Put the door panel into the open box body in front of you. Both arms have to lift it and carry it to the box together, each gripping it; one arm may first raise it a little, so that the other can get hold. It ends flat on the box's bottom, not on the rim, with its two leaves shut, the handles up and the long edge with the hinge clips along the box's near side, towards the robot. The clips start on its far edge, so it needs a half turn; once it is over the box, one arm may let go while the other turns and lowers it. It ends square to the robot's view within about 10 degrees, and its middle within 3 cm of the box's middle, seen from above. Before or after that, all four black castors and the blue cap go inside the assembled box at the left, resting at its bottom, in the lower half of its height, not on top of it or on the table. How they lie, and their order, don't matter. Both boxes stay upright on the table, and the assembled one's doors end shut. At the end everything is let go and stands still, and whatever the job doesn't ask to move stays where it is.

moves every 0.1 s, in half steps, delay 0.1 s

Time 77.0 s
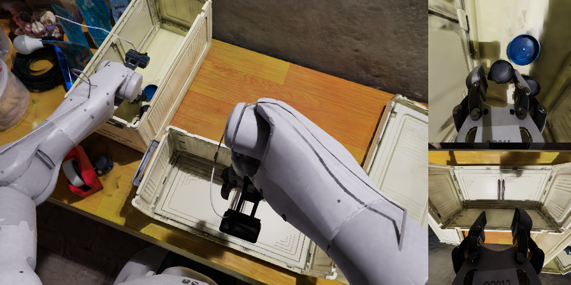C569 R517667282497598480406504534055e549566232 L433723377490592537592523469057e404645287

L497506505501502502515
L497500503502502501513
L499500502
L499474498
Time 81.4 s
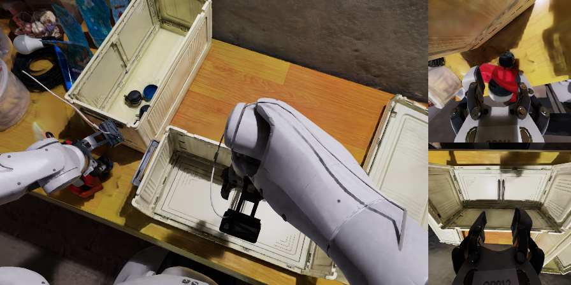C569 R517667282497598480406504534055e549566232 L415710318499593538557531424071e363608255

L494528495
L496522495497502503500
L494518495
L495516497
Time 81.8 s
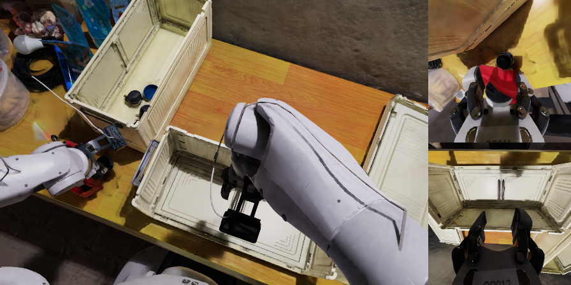C569 R517667282497598480406504534055e549566232 L414714317498593537555532423071e364611256

L494516495499502502500
L497514497
L497514497
L497512497499502502500
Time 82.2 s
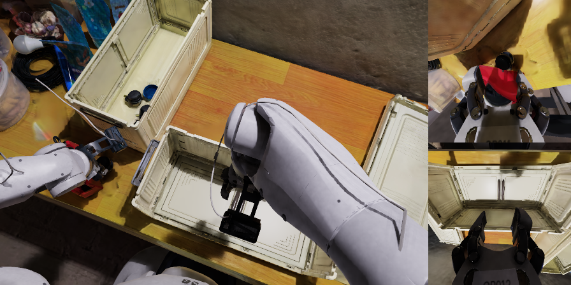C569 R517667282497598480406504534055e549566232 L414716317497593537554532422071e364613256

L497508497
L499506496
L497504497
L494504495
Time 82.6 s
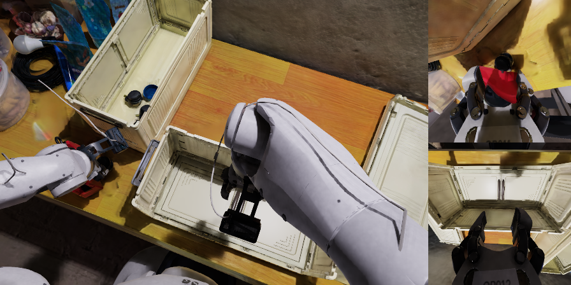C569 R517667282497598480406504534055e549566232 L414718317498593537553532422071e364614257

L495504497
L495504497
L497502497
hold
hold
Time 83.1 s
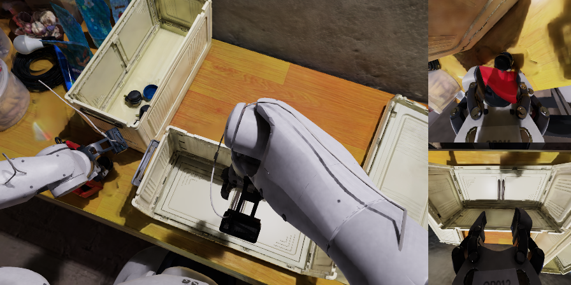C569 R517667282497598480406504534055e549566232 L414718317497593536553532422071e364614257

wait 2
L499520502
L498542507
L500556508
L501554510
L500538508
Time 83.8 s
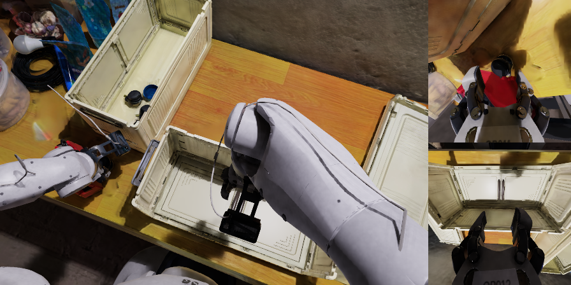C569 R517667282497598480406504534055e549566232 L413726318496593536553532421071e365619259

L500526506
L502512506501500498460
L501504504501500498460
L501498504502500499460
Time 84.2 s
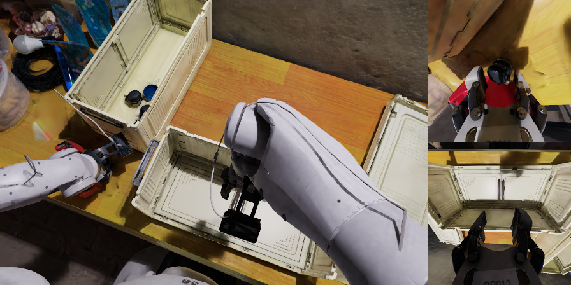C569 R517667282497598480406504534055e549566232 L413730319497593536553532421056e366623260

L501498504502500499460
L501498504500500500460
L503500503500500500460
L502474499503500497490
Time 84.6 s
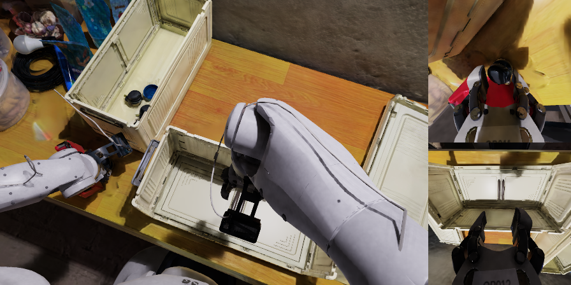C569 R517667282497598480406504534055e549566232 L413731319497593536553532421052e366622259

L501446496505502496490
L501414498507504494490
L505398496506504492490
L507388504508504493490
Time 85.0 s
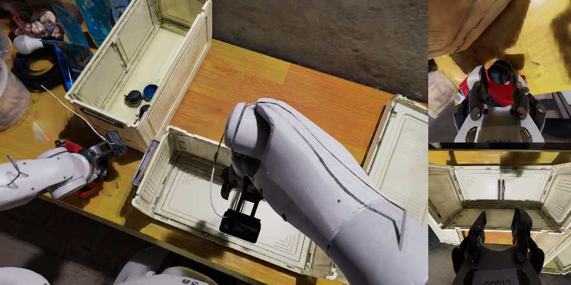C569 R517667282497598480406504534055e549566232 L413719317499593537553532422052e364613256

L509388508507504494490
L511388517505502494490
L512388528507502494490
L515390537505500496490e504458480
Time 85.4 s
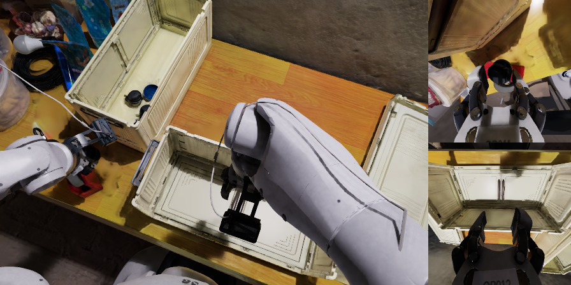C569 R517667282497598480406504534055e549566232 L414698318504592539554531422052e363599249

L514394546501498498490e504476493
L520404561500498500490
L519410571500496500490
L519442549
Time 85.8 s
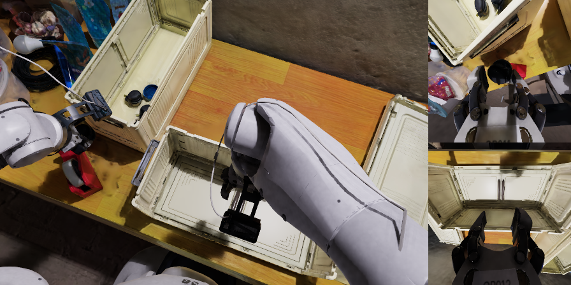C569 R517667282497598480406504534055e549566232 L417679326504593538556529422052e363596248

L507474525
hold
hold
hold
